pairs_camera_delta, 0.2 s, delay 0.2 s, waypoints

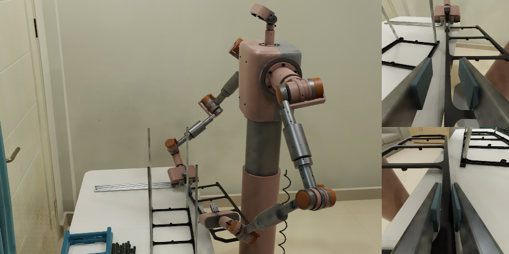R -9 326 2138, 27 65 -71, -96 11 -26, 11. L 78 372 1827, -28 3 96, 95 -10 28, 30. Camera 1061, 0 -94 -34

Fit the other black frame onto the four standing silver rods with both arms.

R: position x=+1 y=+0 z=-1 rotation rx=-0.3 ry=-0.2 rz=-0.1 grip=-11 | L: position x=+0 y=+5 z=+4 rotation rx=+0.0 ry=-0.2 rz=+0.0 grip=-1
